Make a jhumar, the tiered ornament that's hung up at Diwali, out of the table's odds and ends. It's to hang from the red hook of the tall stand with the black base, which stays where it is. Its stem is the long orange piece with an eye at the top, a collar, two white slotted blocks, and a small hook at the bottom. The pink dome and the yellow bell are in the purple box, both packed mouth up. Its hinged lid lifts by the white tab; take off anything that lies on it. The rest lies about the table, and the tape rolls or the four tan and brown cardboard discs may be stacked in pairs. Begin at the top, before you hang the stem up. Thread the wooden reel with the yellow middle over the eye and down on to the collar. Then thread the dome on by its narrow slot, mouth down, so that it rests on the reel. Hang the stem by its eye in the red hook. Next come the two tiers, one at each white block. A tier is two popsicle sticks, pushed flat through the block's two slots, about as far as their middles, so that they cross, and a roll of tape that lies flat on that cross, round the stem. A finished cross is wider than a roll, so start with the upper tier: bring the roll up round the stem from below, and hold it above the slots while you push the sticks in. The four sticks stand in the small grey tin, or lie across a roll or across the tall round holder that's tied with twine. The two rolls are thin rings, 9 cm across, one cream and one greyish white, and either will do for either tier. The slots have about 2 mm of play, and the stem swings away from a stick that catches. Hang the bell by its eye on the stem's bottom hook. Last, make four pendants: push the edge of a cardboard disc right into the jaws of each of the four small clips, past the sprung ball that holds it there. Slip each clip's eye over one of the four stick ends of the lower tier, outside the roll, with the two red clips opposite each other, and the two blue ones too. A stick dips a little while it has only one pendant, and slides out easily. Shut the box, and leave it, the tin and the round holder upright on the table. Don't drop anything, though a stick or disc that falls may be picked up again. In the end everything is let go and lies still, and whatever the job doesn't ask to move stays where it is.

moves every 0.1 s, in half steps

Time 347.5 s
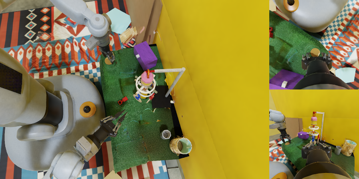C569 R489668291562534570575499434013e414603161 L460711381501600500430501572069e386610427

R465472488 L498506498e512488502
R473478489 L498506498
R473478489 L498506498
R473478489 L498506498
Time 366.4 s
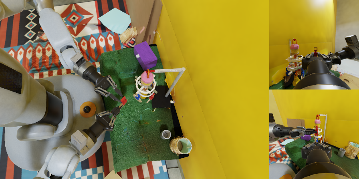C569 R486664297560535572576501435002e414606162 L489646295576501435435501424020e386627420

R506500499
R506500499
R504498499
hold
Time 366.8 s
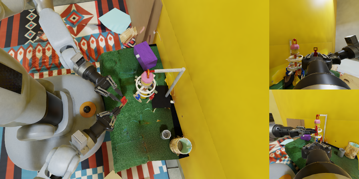C569 R487664297561535571576500435002e414606162 L489646295576501435435501424020e385627420

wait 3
L495506503498500502490
L491512507497500504490
L493518507
L497518504
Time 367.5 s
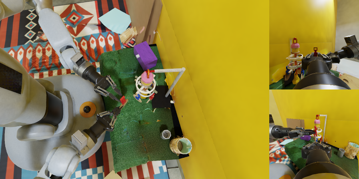C569 R487664297561535571576500435002e414606162 L488648296576501435435499424020e384627420

L500518500
L500518500
L498520498
L498522498
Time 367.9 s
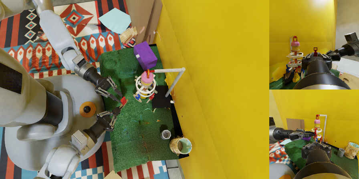C569 R487664297561535571576500435002e414606162 L488651296576500435435499424020e384628419

L498522498
L498524500
L498518500
L498514500
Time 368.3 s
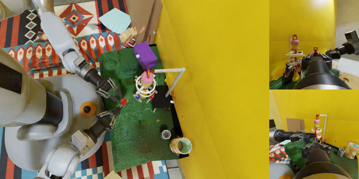C569 R487664296561535571576500435002e414606162 L489653296576500435435499424020e385629419

L498516500
L498508502
L495500503
L496500501
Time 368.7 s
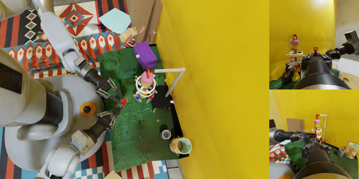C569 R487664296561535571576500435002e414606162 L488653296576500435435499424020e384629419

L498504502e490504498
L498504502e492504499
L498504502
L500504502
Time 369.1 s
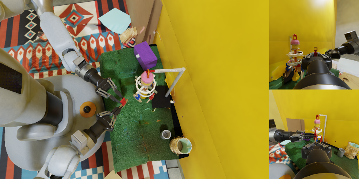C569 R487664297561535571576500435002e414606162 L488653296576500435435499424020e384629419

L500504500
L498504500
L498504500
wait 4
L500502500500500500521
L500502500500500500521
L500500500500500500517
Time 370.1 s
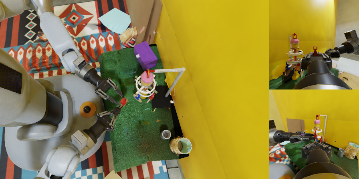C569 R487663297561534571576500435002e414606162 L488654296576501435435499424035e383629419

L502494500498500500507
L502494500
L502494500
L502494500
L502496500
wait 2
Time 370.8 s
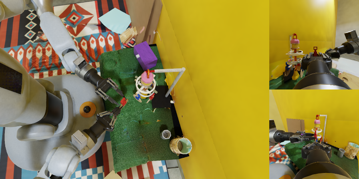C569 R487663297561534571576500435002e414606162 L488654296576501435435498424038e383629419

L488498512
L474500524
L465504529
L463504524
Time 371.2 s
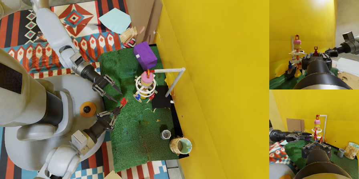C569 R487663297561534571576500435002e414606162 L484653301577500436436499424038e379625421

L476504512
L489504502
L496500497
hold
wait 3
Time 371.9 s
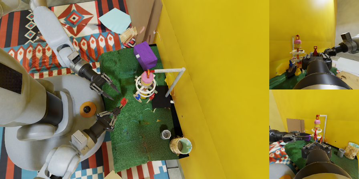C569 R487663297561534571576500435002e415607163 L482653302576501435435498424038e377622423

R503512519500496500499 L469502527500500500534
R506524537500492500499 L438502553500500500534
R509540566500486500499 L425506562502500502524
R512552585500480500499 L425500558500500500508
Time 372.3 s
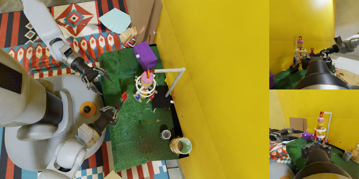C569 R488669307555535576581500442002e418617167 L470653312576500435435499424069e369612427

R515556592502480500499 L456500533
R520556588500482500499 L486506510
R517558590500480502499e529582570
R517556590500480500499e526576573
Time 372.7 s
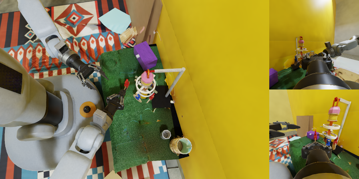C569 R490680326542534584589500455002e425633180 L466653315576500435435499424069e366607428

R530546562500486500499
R534538538500490502499
R531522507 Le488504498
R522508491 Le488504498
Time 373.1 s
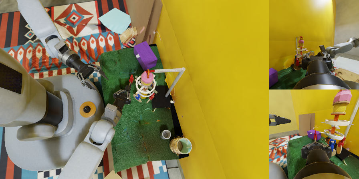C569 R495687333537535586592500460002e429639188 L466653315576500435435499424069e365607428

R510502489
R507500493
hold
hold
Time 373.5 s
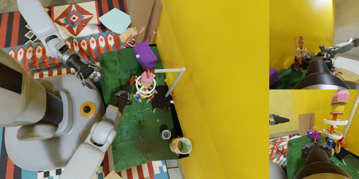C569 R496687332537535586592500460002e430638187 L466653315576500435435499424069e365608428

hold
hold
hold
hold
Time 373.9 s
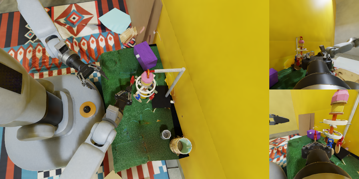C569 R496687332537535586592501460002e430638187 L466653315576500435435499424069e365608428

hold
R503500494500498498499
R508500487499496496499
R513502486
R512500488
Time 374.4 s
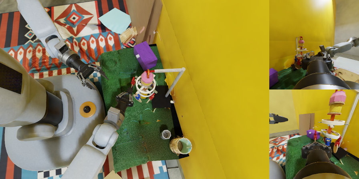C569 R498687330536535587593499462002e430637186 L466653315576500435435499424069e364608428

R505500493
R505502495
R504500503
R505500507
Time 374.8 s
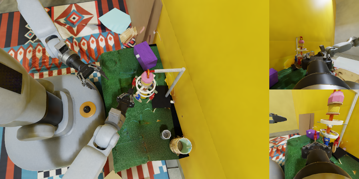C569 R499687329536535587592498462002e430637186 L466653315576500435435499424069e364608428

R506500511
R508500512
R505500507
hold
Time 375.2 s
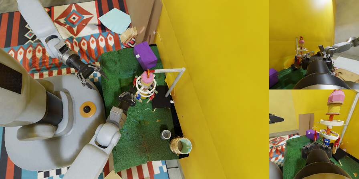C569 R500687330536534587592498462002e431638187 L466653315576500435435499424069e364608428

R500500502500506500499
R500500502500514500499
R493500503502516500499
R491500505502516500499
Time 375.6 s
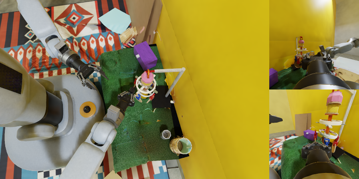C569 R501687330545534583588498453002e429640188 L466653315576500435435499424069e364608428

R495500503500518500499
R493498503500518500499
R493498503502516500499
R494500501502516500499e471526513
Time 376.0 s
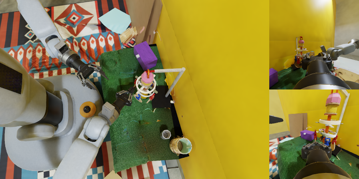C569 R502687329556534576581498442002e425643190 L466653315576500435435499424069e364608428

R498500498500516500499e471526513
R497500495502516502499
R501500492502512500499
R501502492500508500499
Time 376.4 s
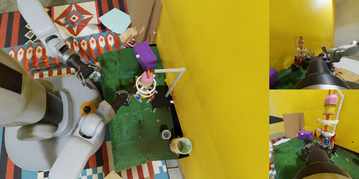C569 R502687328563534570575498434002e421647192 L466653315576500435435499424069e364608428

R503500494
hold
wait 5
R500506498
R502510498
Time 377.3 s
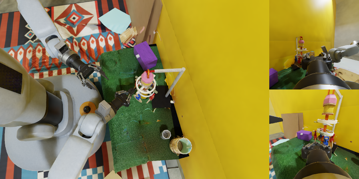C569 R503687327564534569574498433002e421647192 L466653315576500435435499424069e364608428

R503512496
R503514496
R503514496
R503512496
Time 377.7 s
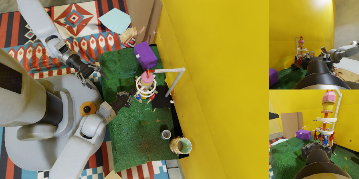C569 R504689326564534569574498433002e421647192 L466653315576500435435499424069e364608428

R500508500
R498504502
R498502502
hold
R498502502
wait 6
R500500500500500500514
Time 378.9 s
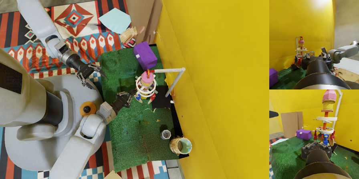C569 R504690326564534569574498433003e421647192 L466653315576500435435499424069e364608428

R500500500500500500510
R500500500500500500507
hold
hold
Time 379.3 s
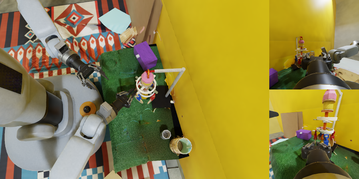C569 R503690326564534569574498433011e421647192 L466653315576500435435499424069e364608428

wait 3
R495498495
R489494490
R471488477
R459482467
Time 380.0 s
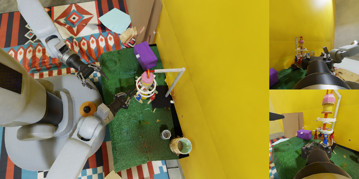C569 R500688324563534569574498433011e419644188 L466653315576500435435499424069e364608428

R447476451
R443468440
R443464426
R447462418e453424427
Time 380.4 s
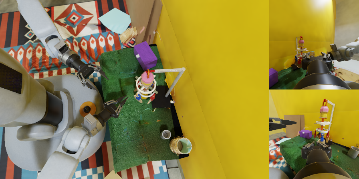C569 R489682311564534569574498433011e413634176 L466653315576500435435499424069e364608428

R459470430e461432443
R466478450
R482488477
R493498491
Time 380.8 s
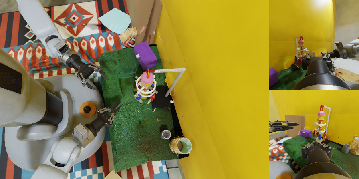C569 R484678302563534570574498433011e408624169 L466653315576500435435499424070e364608428

hold
hold
hold
hold
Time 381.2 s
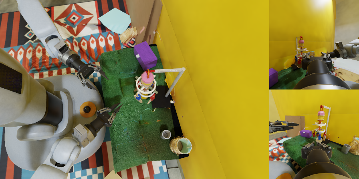C569 R484678302563534569574498433011e408624168 L466653315576500435435499424070e364608428

hold
hold
hold
hold
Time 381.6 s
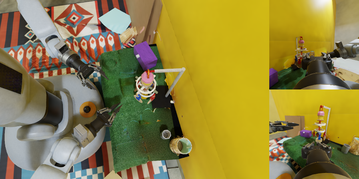C569 R484678302564534569574498433011e408624168 L466653315576500435435499424070e364608428

hold
hold
hold
hold
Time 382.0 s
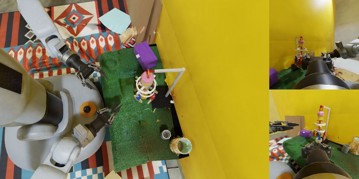C569 R484678302564534569574498433011e408624168 L466653315576500435435499424070e364608428

done
